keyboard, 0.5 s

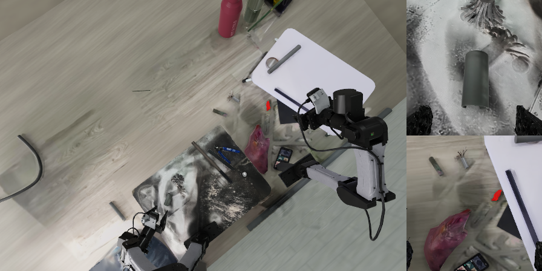R 400 759 155, -25 89 39, 84 0 55, 94. L -212 1000 -301, 37 63 68, 93 -20 -32, 62. Camera 1330, 0 100 7, 100 0 0

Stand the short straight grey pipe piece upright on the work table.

L> f1 x2
